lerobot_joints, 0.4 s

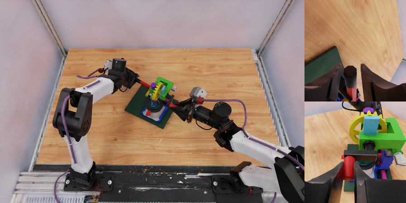R joints 32 66 23 43 -30 -1, 257 -45 208, 47 88 0, 88 -47 1, 17. L joints -16 110 72 -5 -3 -72, 483 134 98, 71 -16 -68, 55 -48 69, 32. Camera -172 22 954, 52 2 -86, 1 -100 -2
{"right_j1.pos": 32.1, "right_j2.pos": 66.4, "right_j3.pos": 23.2, "right_j4.pos": 43.3, "right_j5.pos": -29.5, "right_j6.pos": -1.0, "right_grip.pos": 19, "left_j1.pos": -16.4, "left_j2.pos": 109.8, "left_j3.pos": 72.0, "left_j4.pos": -5.3, "left_j5.pos": -2.7, "left_j6.pos": -72.0, "left_grip.pos": 37}

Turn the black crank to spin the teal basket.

{"right_j1.pos": 28.7, "right_j2.pos": 63.8, "right_j3.pos": 28.8, "right_j4.pos": 37.4, "right_j5.pos": -31.7, "right_j6.pos": -2.0, "right_grip.pos": 2, "left_j1.pos": -16.4, "left_j2.pos": 109.8, "left_j3.pos": 72.0, "left_j4.pos": -5.3, "left_j5.pos": -2.7, "left_j6.pos": -72.0, "left_grip.pos": 38}
